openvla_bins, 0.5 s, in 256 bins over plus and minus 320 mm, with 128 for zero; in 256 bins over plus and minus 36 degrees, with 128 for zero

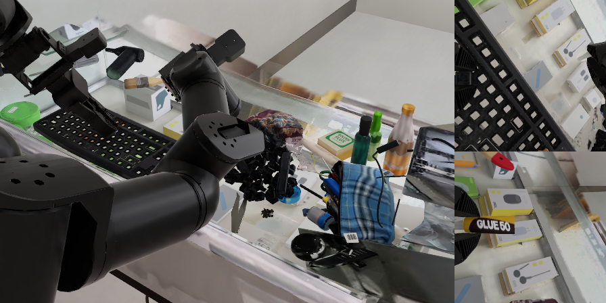R -51 -111 1224, 9 19 98, 64 74 -20, 19. L -251 -51 1148, 52 60 61, 25 57 -78, 16. Camera 667, 0 -81 -59

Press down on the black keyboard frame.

129 130 130 128 129 127 0 128 128 128 128 128 128 0
